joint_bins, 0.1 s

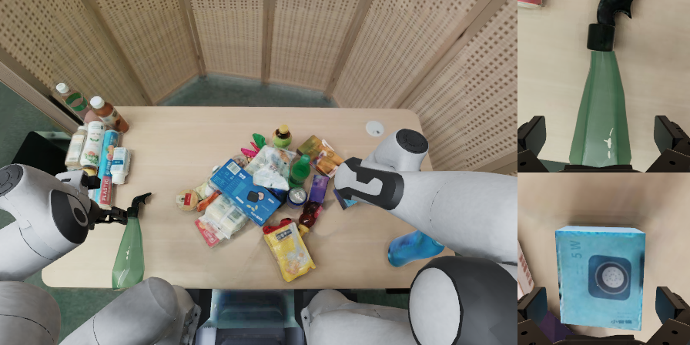R joints 1 -2 -15 -156 0 154 1, 387 -345 87, -1 1 -100, -86 -51 0, 85. L joints 41 -37 -9 -171 -6 131 -18, 237 408 170, -5 -1 -100, 18 -98 0, 85. Camera 122 -21 902, 36 1 -93, 2 -100 0

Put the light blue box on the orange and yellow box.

128 133 129 128 132 133 125 254 128 128 128 128 128 128 128 255
